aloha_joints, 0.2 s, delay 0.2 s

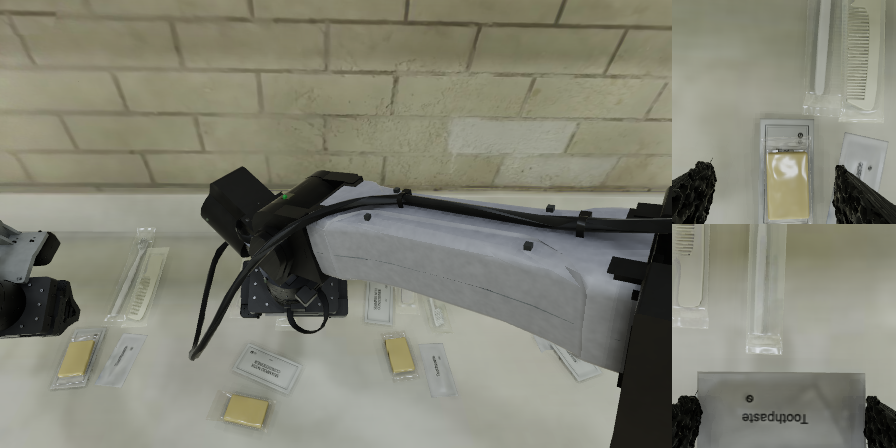R joints 50 109 88 -51 17 46, 313 65 110, 41 3 -91, 1 -100 -2, 82. L joints 36 88 57 -36 15 29, 303 399 89, 46 1 -89, 6 -100 1, 59. Camera 3 33 548, 73 -4 -69, -3 -100 3
[0.631, 1.538, 0.998, -0.627, 0.254, 0.512, 0.63, 0.867, 1.906, 1.536, -0.893, 0.295, 0.807, 0.87]

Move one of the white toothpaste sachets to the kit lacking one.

[0.625, 1.489, 1.039, -0.691, 0.244, 0.498, 0.63, 0.942, 2.145, 1.732, -0.883, 0.385, 0.927, 0.79]
